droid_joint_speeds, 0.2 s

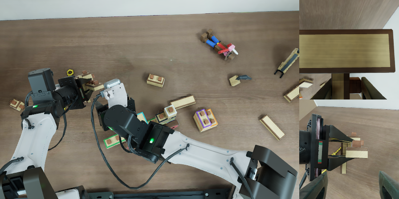R joints 61 96 64 5 23 26, 293 152 205, 73 53 -43, 48 -85 -24, 52. L joints 10 84 48 -14 37 -97, 373 218 136, 62 -49 -62, 78 25 58, 26. Camera 29 31 896, 35 -1 -94, -3 -100 0

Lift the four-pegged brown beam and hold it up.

[0.00, 0.01, 0.03, -0.04, 0.02, 0.03, 0.43, 0.00, 0.01, 0.01, -0.01, 0.00, 0.00, 1.00]
